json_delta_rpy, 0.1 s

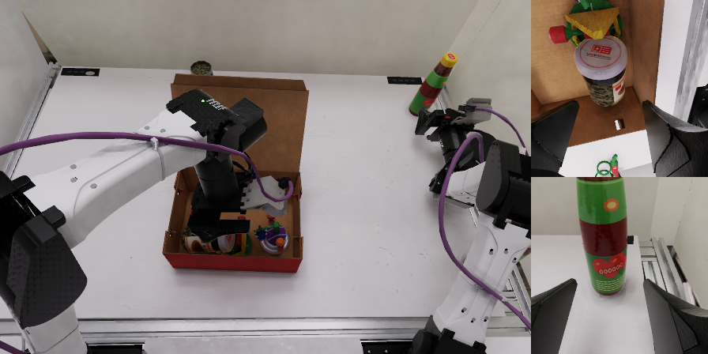R 576 -476 68, 99 0 14, 0 -100 -1, 71. L 240 77 124, -23 -15 -96, -97 12 21, 71. Camera -1 5 702, 51 -4 -86, -2 -100 4

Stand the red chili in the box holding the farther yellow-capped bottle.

{"left": {"position": {"x": 0.5, "y": 0.2, "z": 0.0}, "grip": 0.79}}
